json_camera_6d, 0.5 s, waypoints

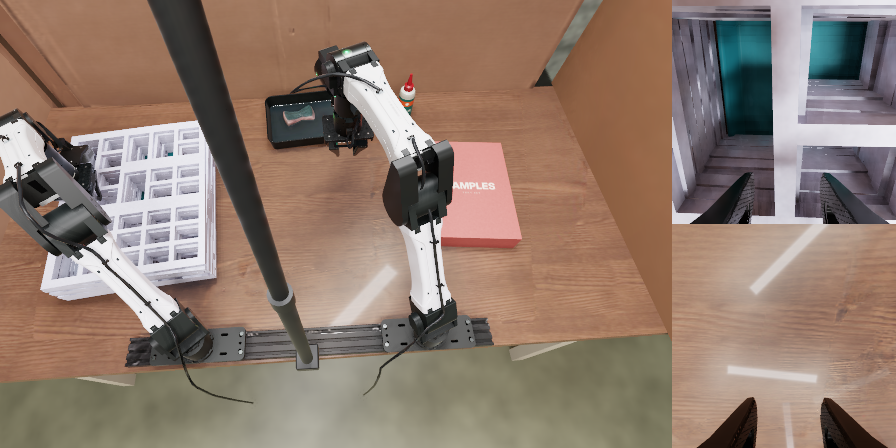R 23 -166 854, 1 42 91, 100 -8 2, 35. L -588 -63 896, 0 41 91, 99 -14 6, 35. Camera 873, -1 -47 -88
{"right": {"position": [0.023, -0.166, 0.854], "rotation": [-0.079, -0.906, 0.417, 0.997, -0.076, 0.024], "gripper": 0.035}, "left": {"position": [-0.588, -0.063, 0.896], "rotation": [-0.155, -0.899, 0.409, 0.988, -0.141, 0.064], "gripper": 0.035}}

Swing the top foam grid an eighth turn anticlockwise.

{"right": {"position": [0.023, -0.166, 0.854], "rotation": [-0.081, -0.906, 0.416, 0.997, -0.078, 0.025], "gripper": 0.034}, "left": {"position": [-0.589, -0.066, 0.891], "rotation": [-0.155, -0.902, 0.403, 0.988, -0.142, 0.062], "gripper": 0.000}}
